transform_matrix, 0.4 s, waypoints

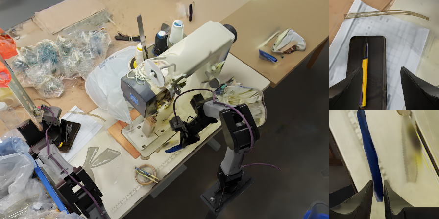R 252 -203 45, 18 73 -66, 93 -35 -13, 13. L 596 157 126, 53 -73 -43, -81 -59 1, 44. Camera -175 246 1255, 42 -35 -84, -63 -77 0
right matrix: 0.323 0.928 0.184 0.252 0.589 -0.350 0.729 -0.203 0.741 -0.127 -0.659 0.045; gripper: 0.013
left matrix: 0.267 -0.808 0.526 0.596 -0.343 -0.590 -0.731 0.157 0.901 0.015 -0.434 0.126; gripper: 0.044

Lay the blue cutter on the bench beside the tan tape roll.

right matrix: 0.335 0.926 0.173 0.248 0.568 -0.345 0.747 -0.194 0.752 -0.152 -0.642 0.032; gripper: 0.000
left matrix: 0.266 -0.807 0.526 0.596 -0.343 -0.590 -0.731 0.158 0.901 0.014 -0.434 0.126
